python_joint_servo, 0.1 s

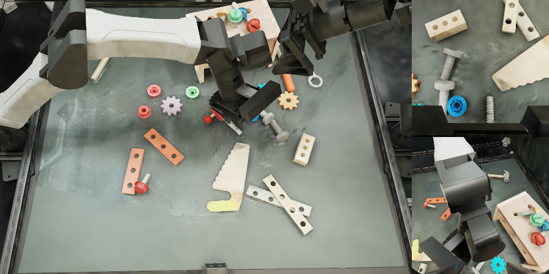R joints 1 74 76 -43 0 0, 74 -128 239, 17 73 -66, 98 -22 1, 74. L joints -6 139 124 -56 22 53, 52 -55 34, -32 -35 -88, -68 73 -4, 36. Camera -319 30 758, 40 -2 -92, -1 -100 2
right.servo_j([0.013, 1.299, 1.334, -0.751, 0.006, 0.000])
right.gripper.move(0.074)
left.servo_j([-0.102, 2.431, 2.157, -0.978, 0.380, 0.931])
left.gripper.move(0.036)

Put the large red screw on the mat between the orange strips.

left.servo_j([-0.112, 2.451, 2.125, -0.966, 0.401, 0.913])
